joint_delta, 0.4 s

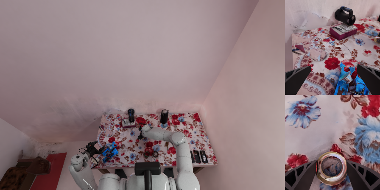R joints -13 -78 -24 -66 109 39 -19, 498 23 17, 26 21 -94, 63 -77 0, 44. L joints 103 -74 -140 -112 14 35 -83, 361 399 182, 75 -35 -57, -41 -91 2, 90. Camera -86 17 1300, 68 0 -73, -2 -100 -1

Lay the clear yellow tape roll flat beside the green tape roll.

R558536528426550537451456
